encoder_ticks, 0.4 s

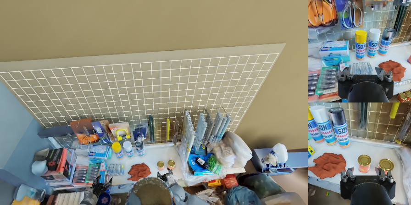R joints -63 54 -14 123 48 -33 47, 415 -80 84, 75 18 -64, 25 -97 2, 70. L joints 69 14 20 -131 -72 -26 -28, 373 310 172, 82 -20 -54, -25 -97 -3, 80. Camera -55 -17 1283, 70 -3 -71, -8 -100 -3
1333,2661,1894,3448,2589,1669,2584,70,2836,2206,2272,557,1229,1752,1726,80

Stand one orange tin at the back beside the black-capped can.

1354,2642,1870,3449,2610,1685,2603,70,2839,2216,2283,563,1231,1734,1739,80
